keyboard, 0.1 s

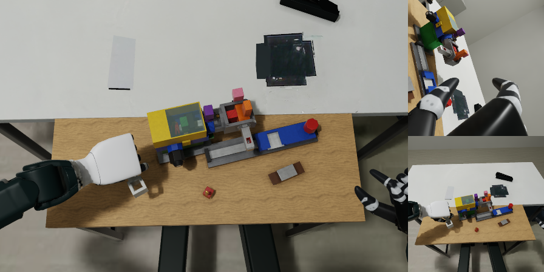R 301 783 153, -80 3 60, 27 -88 40, 44, tips 9 65 189, 25 126 188, 7 87 132, -14 98 127, -34 112 121. L -157 896 190, 13 99 -1, 85 -10 52, 21, tips 11 103 181, 1 134 195, 15 94 146, 37 102 140, 57 114 131. Camera 1017, 0 96 29, 100 0 0

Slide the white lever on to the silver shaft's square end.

R> a7 r2 i2 l1 z7 L> a2 r16 k1 q1 l1 x21
